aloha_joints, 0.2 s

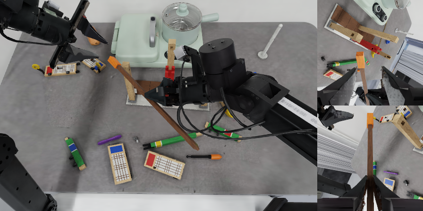R joints 38 80 73 -26 -35 36, 268 24 271, 20 86 -48, 44 -51 -74, 10. L joints -7 106 128 -87 40 -48, 373 152 318, 22 -65 -72, 45 -59 67, 37. Camera -2 -1 702, 49 1 -87, 1 -100 0
[-0.127, 1.852, 2.237, -1.522, 0.692, -0.831, 0.41, 0.665, 1.396, 1.280, -0.448, -0.605, 0.624, 0.11]

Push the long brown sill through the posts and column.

[-0.127, 1.861, 2.234, -1.530, 0.691, -0.826, 0.41, 0.663, 1.375, 1.260, -0.412, -0.593, 0.651, 0.00]
